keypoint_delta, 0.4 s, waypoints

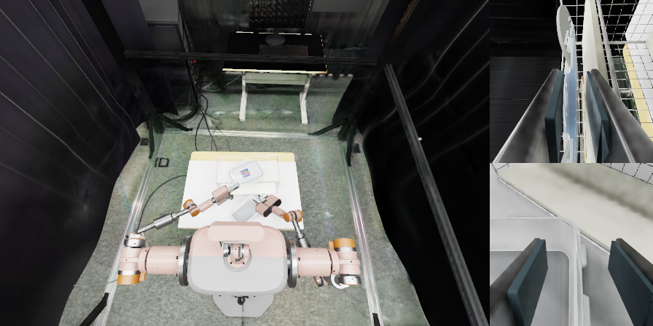R 69 1391 547, -52 60 60, 75 0 66, 40. L -55 1259 582, 82 -1 57, 1 100 0, 13. Camera 1479, -1 86 51, 100 1 0

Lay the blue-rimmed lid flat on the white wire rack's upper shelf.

R498531502497501496504501502 L500512499499488501499514501
